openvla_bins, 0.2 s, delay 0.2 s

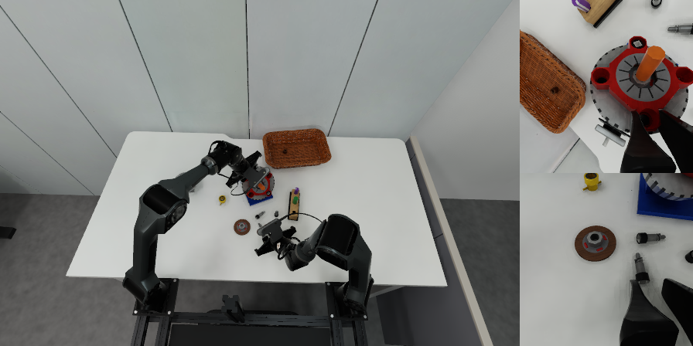R 28 229 1005, -40 -14 91, 84 -45 30, 29. L -38 10 1013, 26 31 92, -68 73 -5, 24. Camera 1014, 2 -52 -85

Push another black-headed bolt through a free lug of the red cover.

125 128 137 128 129 128 77 128 128 128 128 128 128 0
